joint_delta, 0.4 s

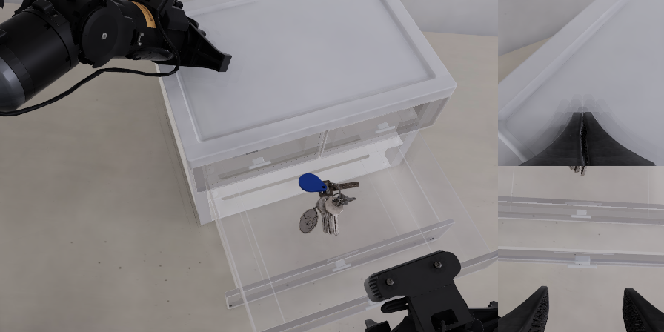R joints 81 49 -31 -25 62 58, 124 -174 155, 43 14 -89, 41 -91 5, 53. L joints -28 97 -81 -3 33 4, 438 90 242, 63 -32 -70, -45 -89 0, 0. Camera 7 -19 697, 48 4 -88, 9 -100 0

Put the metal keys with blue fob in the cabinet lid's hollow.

R243543383666507178503 L497510481505530495500
